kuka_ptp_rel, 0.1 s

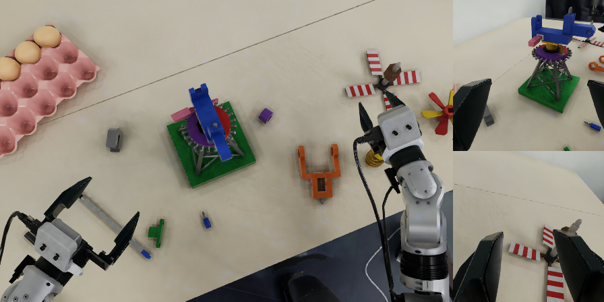R joints -11 -15 -26 -21 -5 33 23, 337 -277 103, 97 -6 -25, 2 -96 29, 41. L joints -37 89 -54 -1 -80 -30 -36, 306 168 176, 59 -80 -12, -81 -58 -6, 81. Camera 141 53 829, 26 -9 -96, -33 -94 0

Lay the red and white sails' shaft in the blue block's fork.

R: PTP_REL {A1 -2.76, A2 -0.75, A3 -1.64, A4 1.57, A5 0.70, A6 4.51, A7 -0.34}
R: GRIP(41.6)
L: PTP_REL {A1 0.41, A2 0.75, A3 0.18, A4 -0.61, A5 -1.01, A6 -0.26, A7 -1.01}
L: GRIP(81.8)
